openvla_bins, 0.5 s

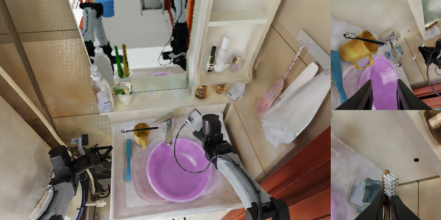R 167 47 889, 1 -40 92, 66 -69 -31, 9. L -237 161 838, 71 -39 58, 52 -27 -81, 31. Camera 958, 0 -61 -79

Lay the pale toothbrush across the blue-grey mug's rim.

124 143 157 91 136 32 0 128 128 128 128 128 128 79
